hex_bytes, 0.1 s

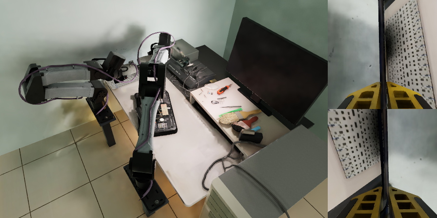R -73 691 1004, -40 63 66, -30 -77 56, 6. L -217 696 927, 19 50 84, 30 79 -54, 6. Camera 787, -1 73 68, 100 1 0

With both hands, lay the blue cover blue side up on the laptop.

800800800800800800FFF7E58038048077CD7F8FFF
